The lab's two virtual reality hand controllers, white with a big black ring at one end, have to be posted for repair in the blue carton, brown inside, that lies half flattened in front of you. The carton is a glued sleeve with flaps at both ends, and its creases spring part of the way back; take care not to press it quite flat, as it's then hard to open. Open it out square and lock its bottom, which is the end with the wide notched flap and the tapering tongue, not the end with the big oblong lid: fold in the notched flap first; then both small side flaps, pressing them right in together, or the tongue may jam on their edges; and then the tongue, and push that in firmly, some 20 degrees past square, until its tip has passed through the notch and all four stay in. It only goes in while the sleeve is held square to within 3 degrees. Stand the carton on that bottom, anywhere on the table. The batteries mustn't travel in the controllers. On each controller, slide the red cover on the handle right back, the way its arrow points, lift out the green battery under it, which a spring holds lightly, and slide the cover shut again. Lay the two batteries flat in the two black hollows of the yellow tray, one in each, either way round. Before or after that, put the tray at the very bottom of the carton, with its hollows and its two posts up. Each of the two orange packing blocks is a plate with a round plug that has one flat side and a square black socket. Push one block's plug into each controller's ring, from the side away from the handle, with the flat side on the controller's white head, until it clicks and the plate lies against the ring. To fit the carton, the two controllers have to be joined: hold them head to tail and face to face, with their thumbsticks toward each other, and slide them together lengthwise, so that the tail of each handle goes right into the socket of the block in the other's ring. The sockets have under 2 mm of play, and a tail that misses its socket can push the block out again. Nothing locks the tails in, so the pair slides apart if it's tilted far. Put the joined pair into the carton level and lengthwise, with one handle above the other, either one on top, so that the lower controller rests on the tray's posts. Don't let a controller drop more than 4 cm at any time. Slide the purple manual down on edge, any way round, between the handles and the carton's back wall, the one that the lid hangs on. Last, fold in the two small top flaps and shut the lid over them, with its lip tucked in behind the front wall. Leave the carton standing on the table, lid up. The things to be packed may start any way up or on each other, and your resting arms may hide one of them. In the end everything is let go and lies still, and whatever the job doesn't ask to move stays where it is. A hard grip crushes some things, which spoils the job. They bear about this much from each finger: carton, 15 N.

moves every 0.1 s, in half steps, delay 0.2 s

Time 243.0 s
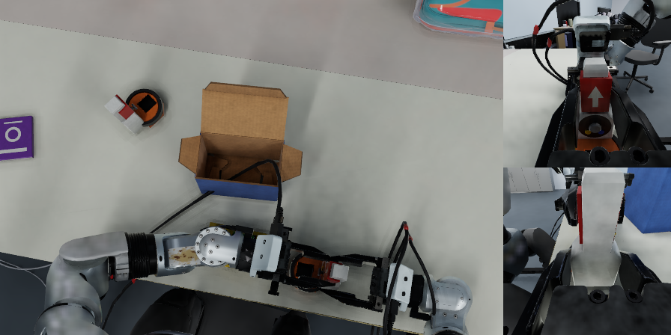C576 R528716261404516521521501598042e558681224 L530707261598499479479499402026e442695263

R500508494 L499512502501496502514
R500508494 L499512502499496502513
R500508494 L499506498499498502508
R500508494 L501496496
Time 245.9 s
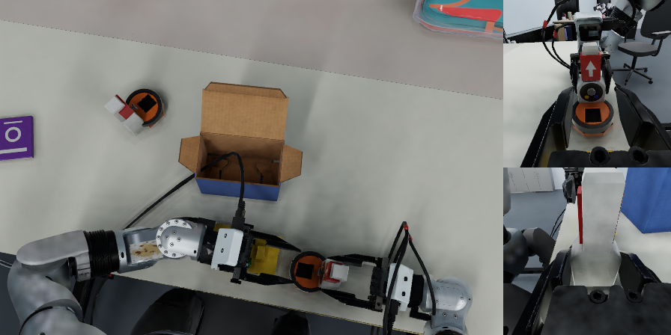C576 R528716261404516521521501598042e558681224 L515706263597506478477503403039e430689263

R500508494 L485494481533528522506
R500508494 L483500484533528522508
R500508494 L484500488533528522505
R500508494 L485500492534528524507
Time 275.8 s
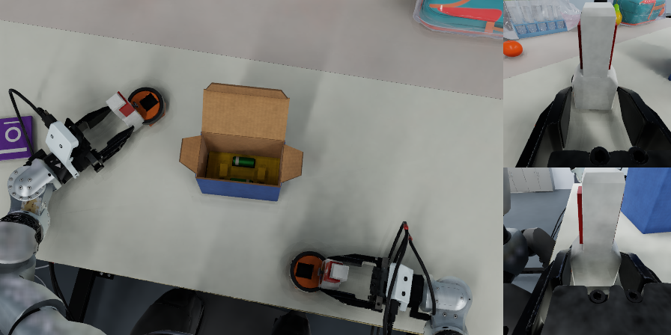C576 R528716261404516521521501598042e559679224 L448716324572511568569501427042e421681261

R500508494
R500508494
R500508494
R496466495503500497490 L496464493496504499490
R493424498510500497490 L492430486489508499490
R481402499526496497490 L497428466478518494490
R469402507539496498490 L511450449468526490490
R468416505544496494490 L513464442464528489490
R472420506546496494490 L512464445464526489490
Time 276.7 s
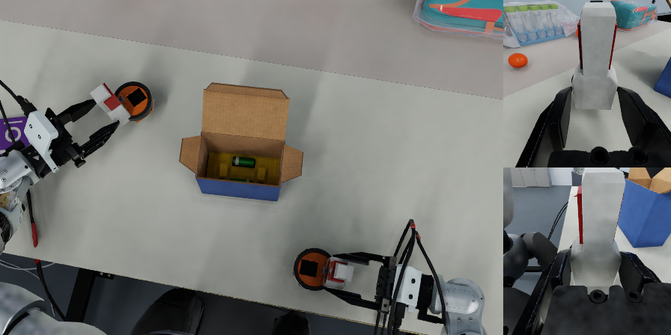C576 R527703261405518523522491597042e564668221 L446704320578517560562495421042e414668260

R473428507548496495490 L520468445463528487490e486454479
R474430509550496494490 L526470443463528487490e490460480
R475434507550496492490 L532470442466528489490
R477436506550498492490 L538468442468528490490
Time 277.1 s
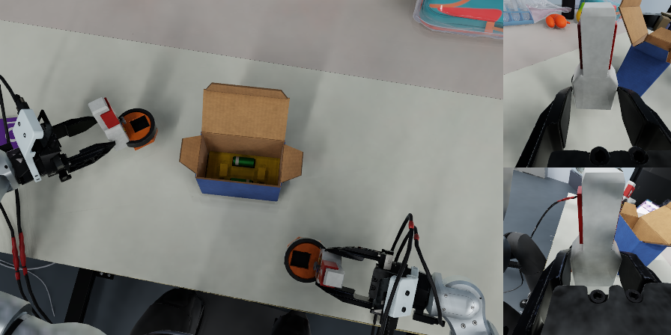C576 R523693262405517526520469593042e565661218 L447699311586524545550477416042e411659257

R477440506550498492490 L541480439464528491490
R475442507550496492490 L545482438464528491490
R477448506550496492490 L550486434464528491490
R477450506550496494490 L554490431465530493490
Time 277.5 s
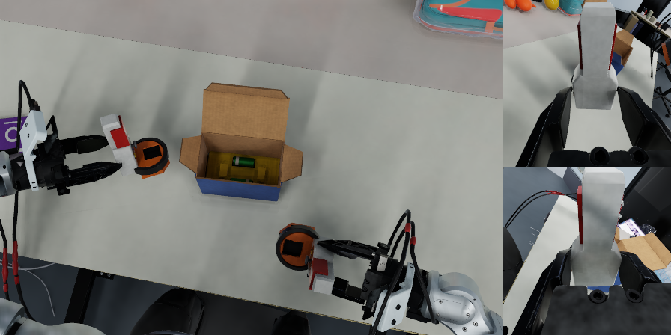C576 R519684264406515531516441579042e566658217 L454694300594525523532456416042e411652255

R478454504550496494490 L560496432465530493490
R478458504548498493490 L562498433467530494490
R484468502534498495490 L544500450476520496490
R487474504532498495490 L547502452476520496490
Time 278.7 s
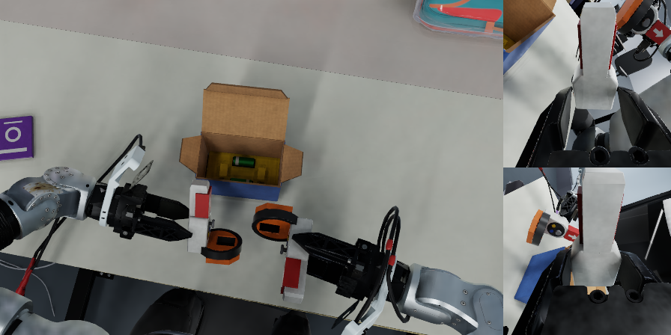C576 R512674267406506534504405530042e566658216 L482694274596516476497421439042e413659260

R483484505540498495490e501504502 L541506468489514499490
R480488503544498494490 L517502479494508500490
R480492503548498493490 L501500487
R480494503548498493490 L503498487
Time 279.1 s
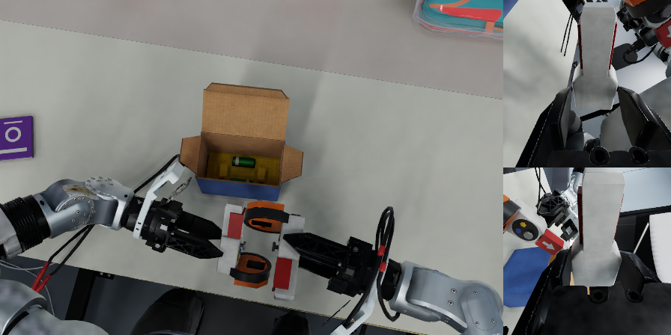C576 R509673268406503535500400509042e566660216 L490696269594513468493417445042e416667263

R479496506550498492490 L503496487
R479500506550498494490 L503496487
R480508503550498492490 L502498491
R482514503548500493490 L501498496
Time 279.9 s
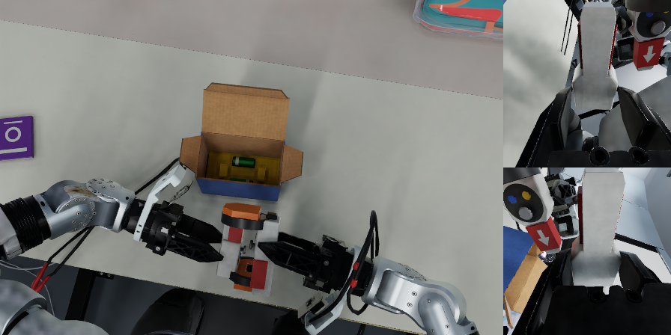C576 R503678270406496533492407465042e564672216 L490696268593513467492417445042e416667263

R494506500518498499490 Le498512494
R494504500516498500490
R496506499516500500490 L499500504
R496504499515500500490 L499504502
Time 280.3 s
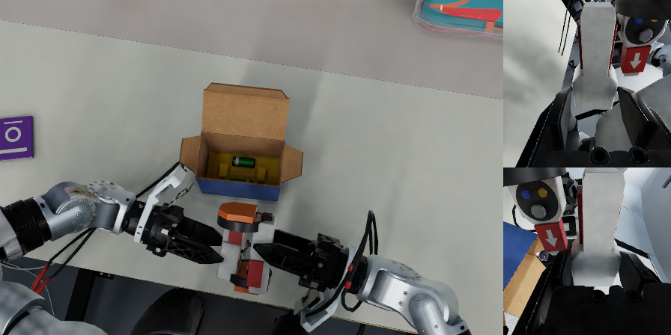C576 R502680270405495531490411456042e562674217 L490696267594511466491415447042e416668262

R498500499509500502490
R498496499
R498494499
R498494499
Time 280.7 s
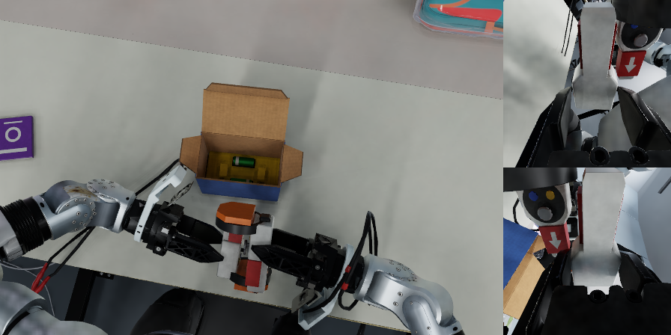C576 R501682270405493531490414451042e562676217 L490696268593513467492416446042e416668262

R498494499
R499494498
R499494498
R499496498
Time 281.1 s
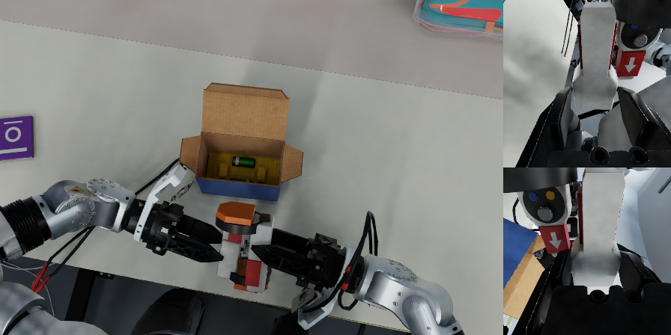C576 R501682270405493531490414450042e562676216 L490696268593512467492416446042e415668262

R499496498
hold
hold
hold
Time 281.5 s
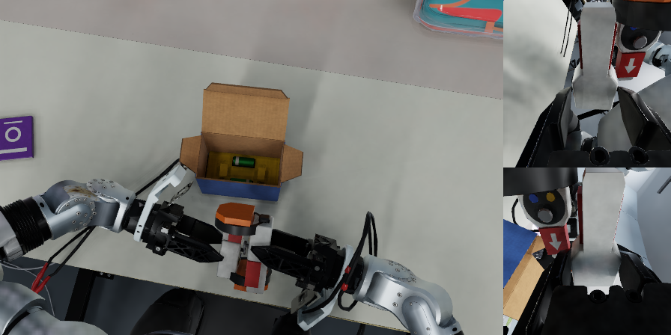C576 R501682270405493531490414450042e562677217 L490696268593512466491416446042e416668262

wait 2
R503494518504504501490
R504490536508508500490
R505506540506506500490
R506524529
R503532520
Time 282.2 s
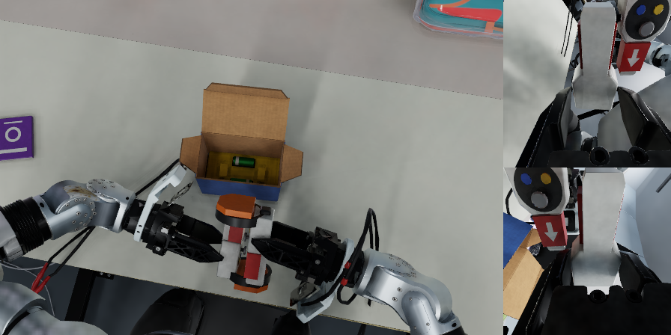C576 R501680274406490533490416447042e561678218 L490696268593512467491416446042e415668262

R502528516
R501520510
R500518508
R500516508
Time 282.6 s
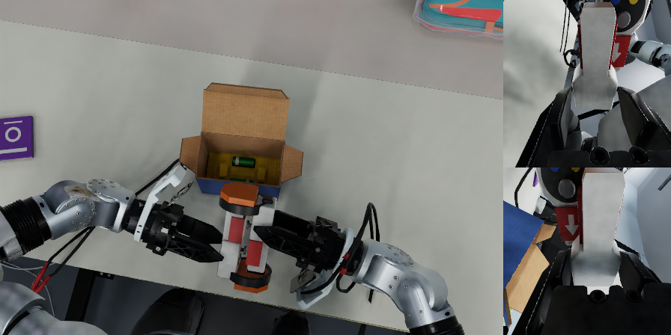C576 R502684277406491534490415448042e560680221 L490696268593512467492416446042e415668262

R499516511
R501516510
R500512508
R499508504
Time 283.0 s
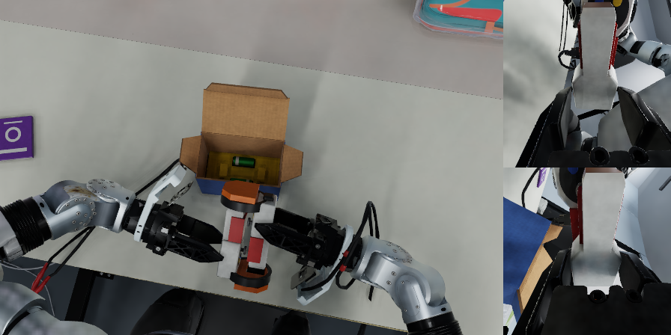C576 R502687278406491534490415448042e559680222 L490696268593512467492416446042e415668262

R499504502
hold
hold
hold
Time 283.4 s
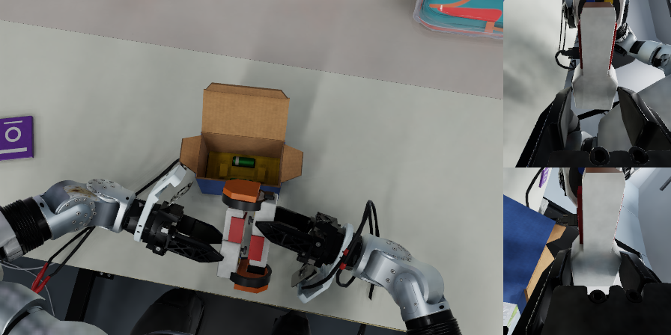C576 R503688279406491534489415448042e558681223 L490696268593512467492416446042e415668262

hold
hold
hold
R497502497
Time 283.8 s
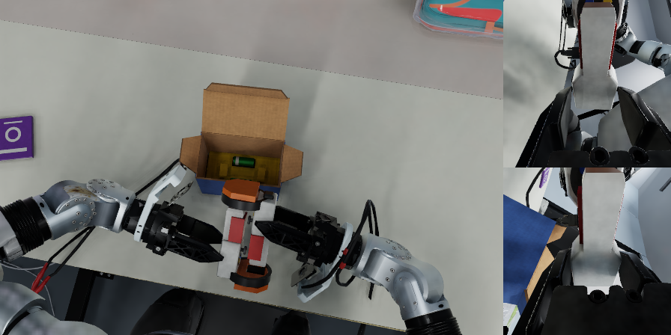C576 R502688279406491534489416448042e558681223 L490696268593512467492416446042e415668262

R496504495
R495504491502500501490
R495506489
R496504493
R497502497
R498504494
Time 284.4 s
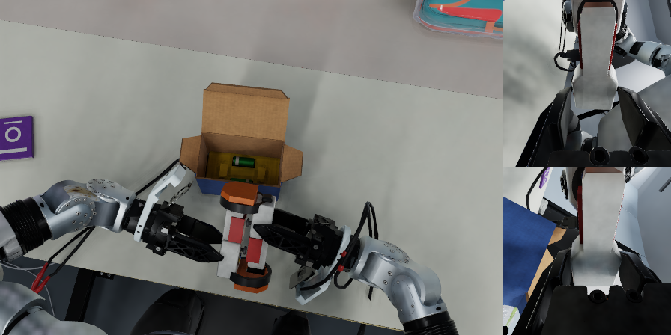C576 R502689278406491534489416447042e558682222 L490696268593512467492416446042e415668262

R497506490
R497508488
R497508488
R499508488
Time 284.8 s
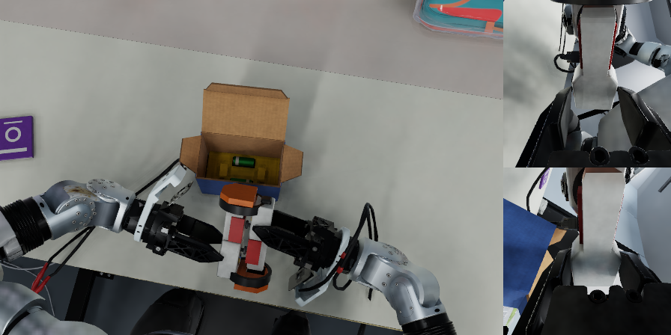C576 R501689277406490534489416446042e558682221 L490696268593512467492416446042e415668262

R498508486
R498508486
R496508487
R497506488
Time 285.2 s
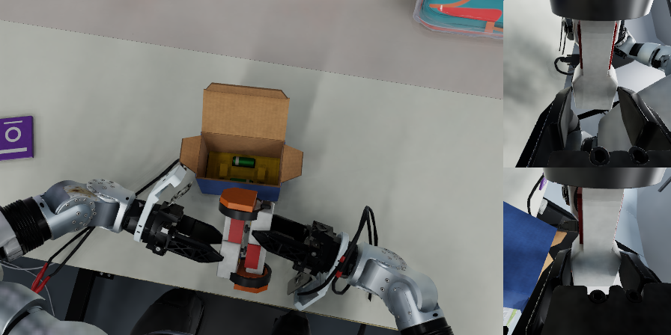C576 R501690276407490534489416446042e558682220 L490696268593512466492416446042e415668262

R497506490
R497504490
R497504490
R497504490
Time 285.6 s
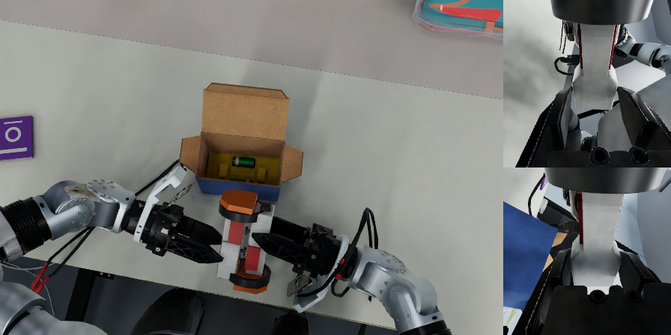C576 R501691275407490535489417446042e558683219 L490697268593513466492416446042e415668262

R495504491
R496504493
R500500500500500500490
hold
hold
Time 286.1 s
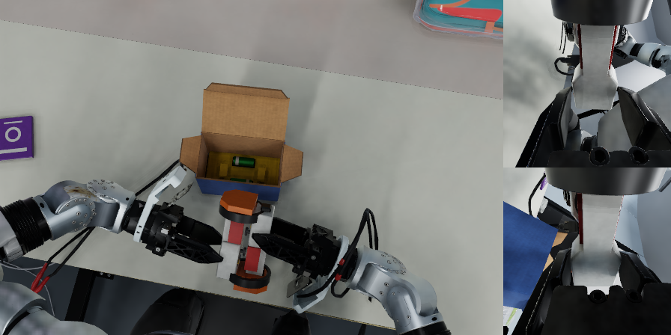C576 R501691275407490535489417446042e558683219 L490697268593513466492416446042e415668262

hold
R499502498
R499502496498500501490
R496504495
R497502497496500501490
R497502497
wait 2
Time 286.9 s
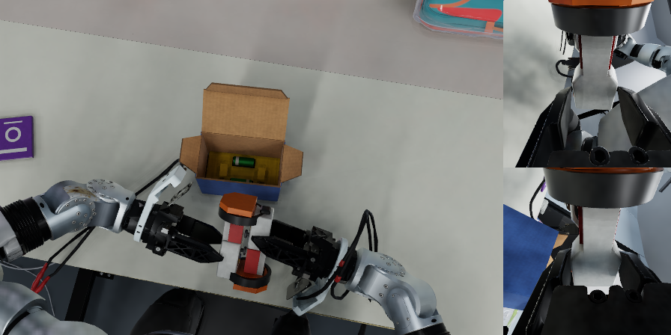C576 R501691275407490535489416446042e558683218 L490696268593513466492416446042e415668262

hold
hold
hold
R500500500500500500490
hold
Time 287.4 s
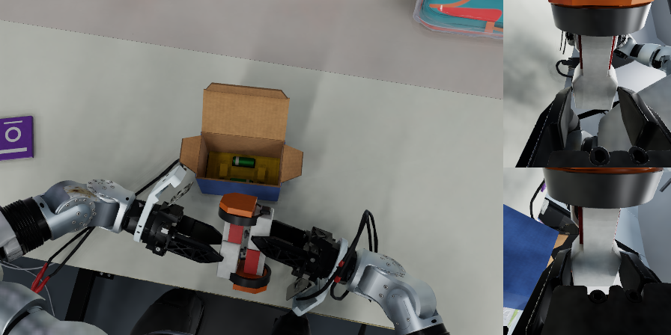C576 R501691274407490535489416447042e558683218 L490697268593513466492416446042e415668262

R502500499
R504500501
hold
R502500501500500500517
R502500501500500500517
R504502505500502500512
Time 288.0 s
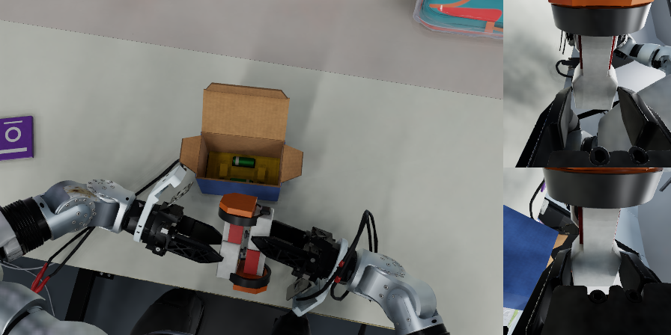C576 R501691274407490534489416447044e558683218 L490696268593512466492416446042e415668262

R507500509 L499502496
R507500509 L499502496
R504500505
hold
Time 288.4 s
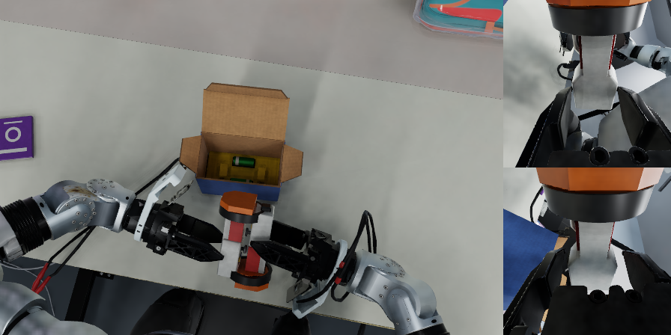C576 R501692274406490534490415448058e558683218 L490696268594512467492416446042e415668262

hold
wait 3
R523502492
R545504483
R562508477
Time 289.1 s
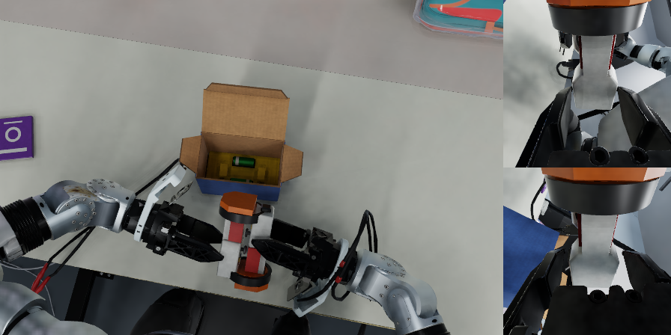C576 R502692274407490534490416447058e558682218 L490696268594512467492416446042e415668262

R564510476
R543508484
R521506492
R505504496 L479482508509506510490
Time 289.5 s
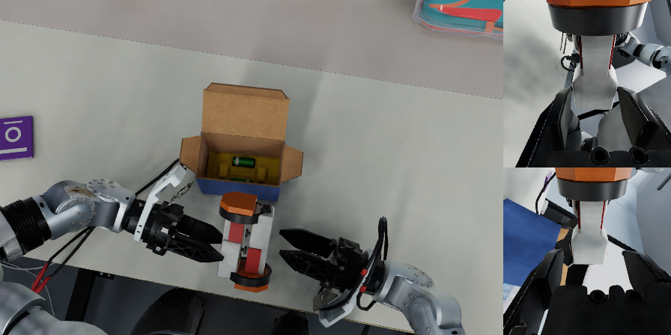C576 R512692270407489534490416447058e561679215 L490696268594512467492416446042e415667262

R504506499 L459462516517512522490
R504506499 L453454519523516529490
R504506499 L459456516521516530490
R501504498 L465464516519516532490
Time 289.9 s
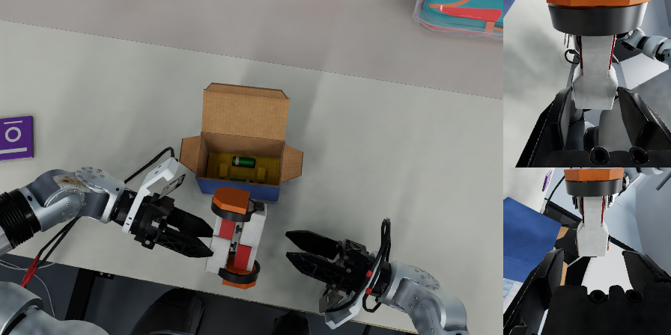C576 R513692270407489534490416447058e561678214 L485691270589526463497421438042e415661262

L466470520522514533490
L471474523522512533490
L471478524522510533490
L476478525522510533490
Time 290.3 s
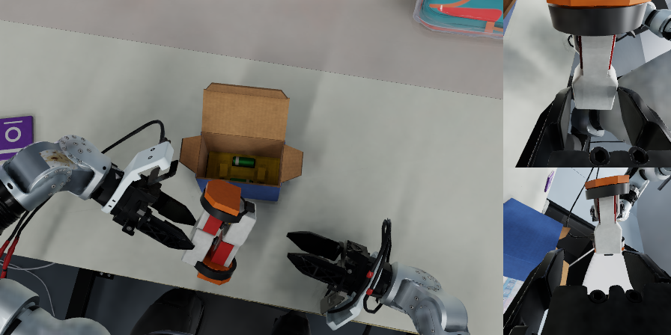C576 R513693270407490535490416447058e561678214 L479684272577547457502431428042e416653264

L478480525522510533490
L482484526522510535490
L484488525522508535490
L488490526522508535490
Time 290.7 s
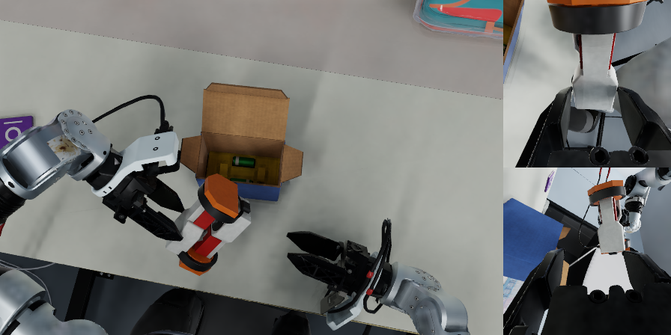C576 R513693270407490535490416447058e561678214 L477680275564564457504442419042e420649267

L490492525522508535490
L494494524522508535490
L496496524524508535490
L501498525524508535490
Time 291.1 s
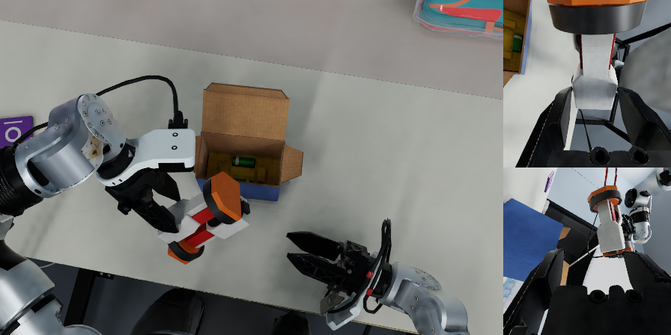C576 R513693270407490534490416447058e561678214 L476676278543583463505457410042e427642272

L504500524524508535490e546450502
L509502525526508532490e552450500
L511502524523508531490
L516506520521508532490
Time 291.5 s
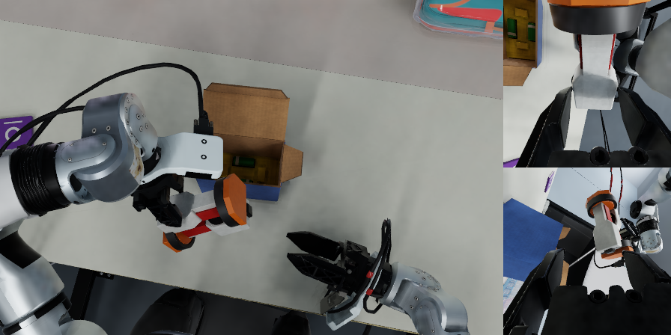C576 R513693270407490534490416447058e561678214 L477675280524593473503471404042e435635273

L519504524526508532490
L524504529529508531490
L526504528528506527490
L520500526523500516490e550474484
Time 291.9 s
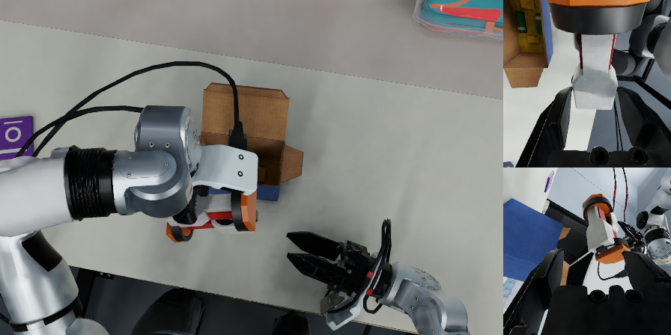C576 R513693270407490534490416447058e561678214 L480676280501598483496483402042e446629273

L517500522520498511490e538478481
L517502516512496507490
L518506514510498508490
L515502519512498505490
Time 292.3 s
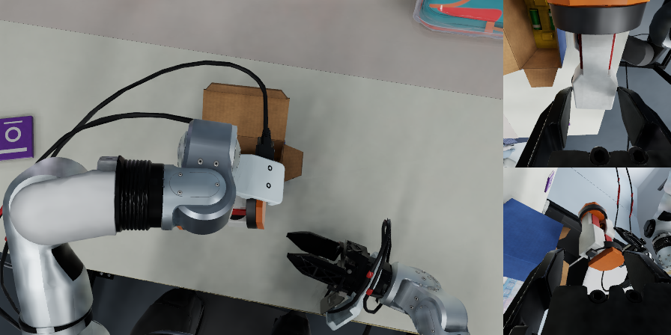C576 R513693270407490534490416447058e561678214 L485677282487599494491492401042e456625271

L515500519514498506490
L515498519514498506490e530486481
L516496520516498506490e531484477
L509498516511494501490
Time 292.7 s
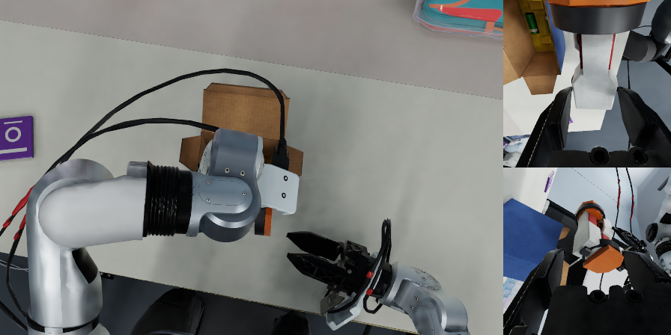C576 R513693270407490534490416447058e561678214 L487679282482598497488495401042e461625270

L504498515506494498490
L503494518507494496490
L500494516507494496490
L500494516508494498490
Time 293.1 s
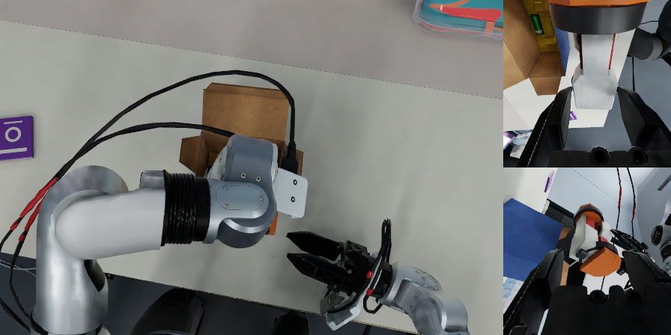C576 R513693270407490534490416447058e561678214 L488679282480598500487497401042e464623268

L502494516508494498490
L501494512506494498490
L501496510506496498490
L500498506
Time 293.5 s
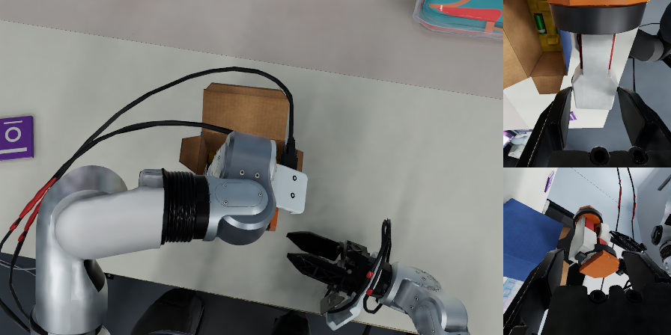C576 R513693270407490534490416447058e561678214 L488678283481598501489498401042e464623268

L501498504
hold
hold
hold
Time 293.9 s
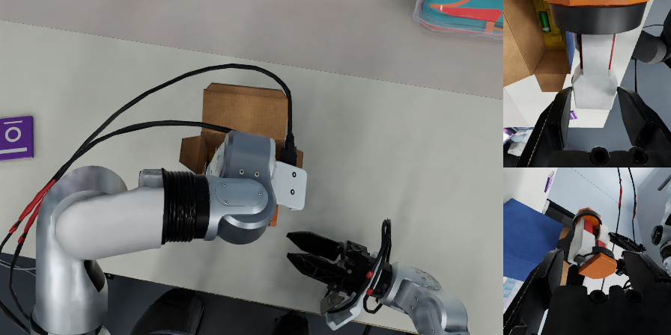C576 R513693270407490534490416447058e561678214 L489678284481598502490500400042e465623268

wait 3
L501496525500502500490
L503494547502504499490
L502494562504504501490
L501494556
L500498544501502502490
L498502538
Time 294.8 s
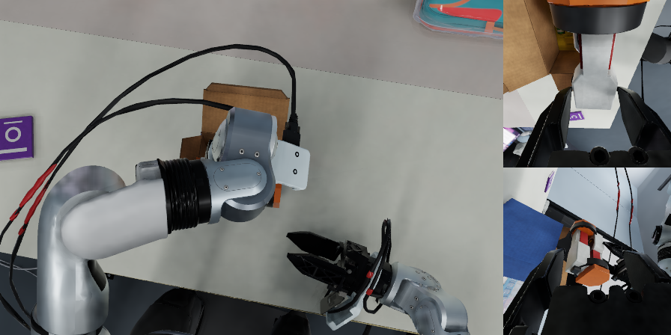C576 R513693270407490534490416447058e561678214 L490677291482598504488502401042e465624268

L500506531501502502490
L499508527e516504498
L499506519e513500494
L499506513
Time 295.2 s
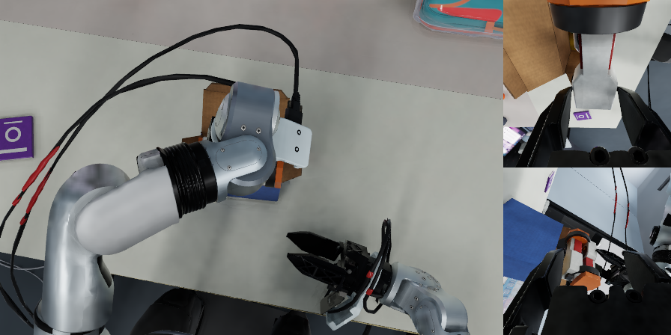C576 R513693270407490534490416447058e561678214 L490677298482598505487503401042e467626269

L499506513
L500508515
L500512515
L499508513
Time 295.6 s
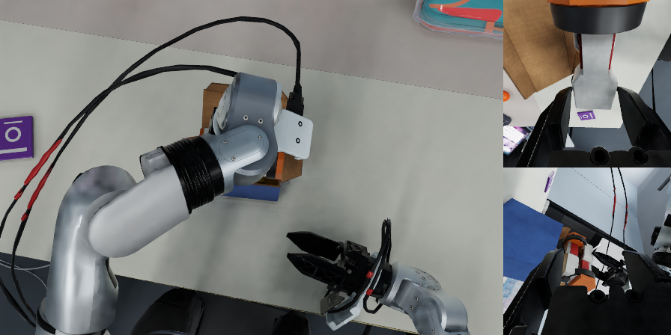C576 R513693270407490534490416447058e561678214 L491677300482598506486503401042e469626269

L496504509
L495502505
L496504501
L496504501
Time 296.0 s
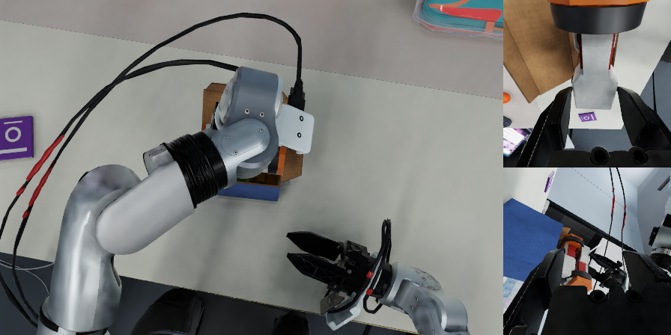C576 R513693270407490534490416447058e561678214 L491678302483598505486503401042e470628270

L496504501
L496504501
hold
hold
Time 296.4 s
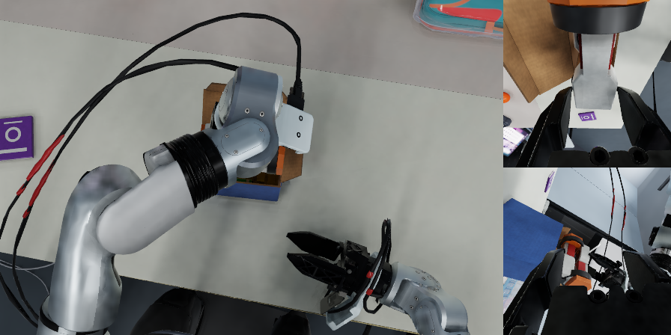C576 R513693270407490534490416447058e561678214 L491678302482598505487503401042e470628270

L500506500
L500512500
L502516499
L503518495
L503518495
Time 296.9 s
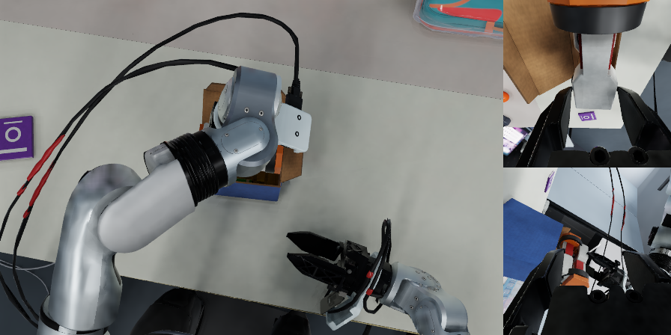C576 R513693270407490534490416447058e561678214 L490679303481598505487503401042e470628270

L503518495
L503518495
L505514495
L501510496
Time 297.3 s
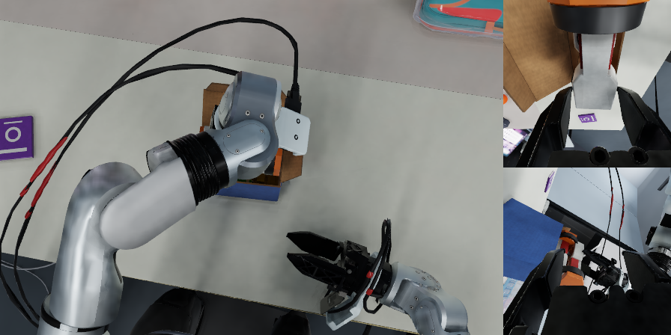C576 R513693270407490534490416447058e561678214 L490683303481598506487503401042e470630271

L495506497
L496504495e498492494
L499502496e500492494
L501506496
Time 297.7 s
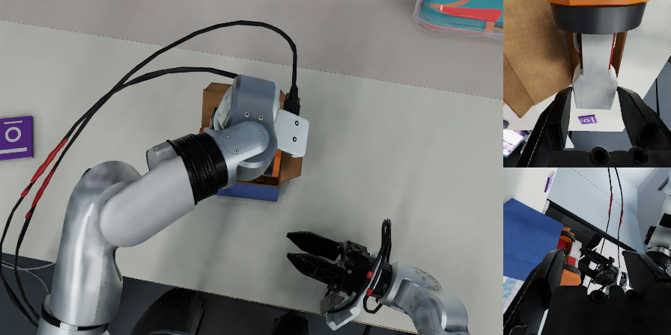C576 R513693270407490534490416447058e561678214 L490684303481598506487503401042e470630271

L504510499
L504514499
L503518497
L503518497
